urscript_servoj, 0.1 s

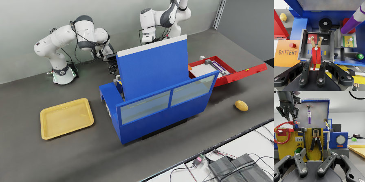R joints 35 59 52 -136 -116 49 163, 256 -109 118, 100 1 1, 1 -100 0, 84. L joints -3 8 -50 -119 29 128 -75, 412 89 267, 32 7 -94, 10 -99 -4, 31. Camera 1335 -459 1077, -64 29 -71, 41 91 0
servoj([0.6145, 1.0277, 0.9129, -2.3772, -2.0264, 0.8540, 2.8431]) # right
rq_move(2) # right
servoj([-0.0610, 0.1376, -0.8681, -2.0686, 0.5138, 2.2287, -1.3171]) # left
rq_move(163) # left

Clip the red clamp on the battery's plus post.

servoj([0.5892, 1.0513, 0.9384, -2.3844, -2.0497, 0.8279, 2.8192]) # right
rq_move(0) # right
servoj([-0.0238, 0.2042, -0.8648, -1.9937, 0.4048, 2.1747, -1.2691]) # left
rq_move(255) # left
